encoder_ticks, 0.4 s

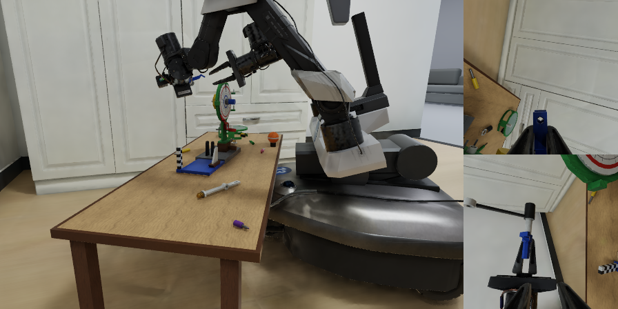R joints 74 136 -101 -28 -73 95, 332 132 600, 93 2 -37, -37 -4 -93, 28. L joints -13 112 -62 -44 -51 -83, 460 110 582, 41 -89 -20, 30 -8 95, 12. Camera 76 1048 600, 21 -95 -25, -98 -21 0
2890,3596,899,1732,1214,3124,28,1903,3323,1344,1547,1463,1106,12

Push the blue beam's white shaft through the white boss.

2890,3596,899,1732,1214,3124,28,1887,3360,1412,1392,1398,1021,0
